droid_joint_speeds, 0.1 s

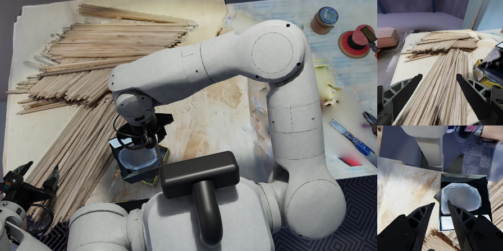R joints -150 90 152 -99 35 -18 65, 239 83 205, -23 -6 -97, -12 99 -3, 34. L joints 124 -80 -154 -121 2 29 -81, 250 413 164, 76 -28 -59, -34 -94 0, 82. Camera -2 29 1095, 29 -6 -95, -21 -98 0

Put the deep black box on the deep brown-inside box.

[-0.06, 0.03, -0.05, -0.01, -0.08, 0.02, -0.08, 0.59, 0.00, 0.00, 0.00, 0.00, 0.00, 0.00, 0.00, 0.00]
